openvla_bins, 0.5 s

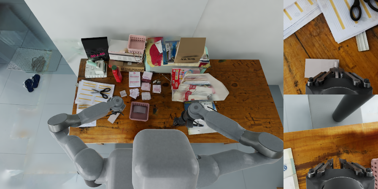R 239 225 1191, -23 44 87, -97 -20 -16, 18. L -210 140 1334, -19 28 94, 55 -76 34, 9. Camera 1322, 2 -38 -92

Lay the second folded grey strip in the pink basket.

128 128 128 128 128 128 52 136 112 71 130 155 175 0
